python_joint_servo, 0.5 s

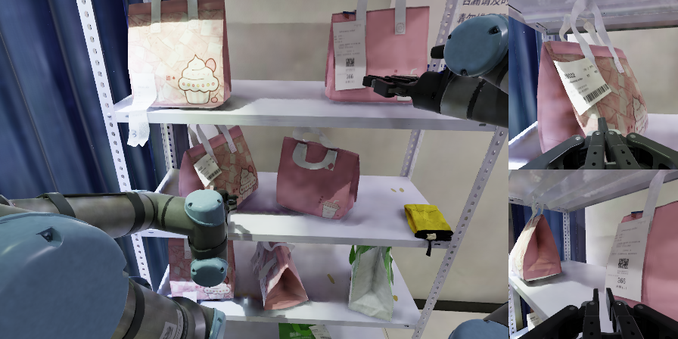R joints -55 -61 -98 -200 -104 180, 389 -143 828, 66 75 0, 75 -66 -1, 14. L joints -97 -60 -149 -151 -111 180, 374 243 498, 97 23 0, 23 -97 0, 0. Camera -349 10 966, 87 14 -47, 16 -99 0
right.servo_j([-0.956, -1.073, -1.716, -3.494, -1.810, 3.140])
right.gripper.move(0.014)
left.servo_j([-1.695, -1.054, -2.600, -2.629, -1.932, 3.134])
left.gripper.move(0.000)

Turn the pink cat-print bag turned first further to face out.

right.servo_j([-0.951, -0.992, -1.808, -3.483, -1.816, 3.140])
right.gripper.move(0.024)
left.servo_j([-1.574, -1.039, -2.609, -2.637, -1.883, 3.134])
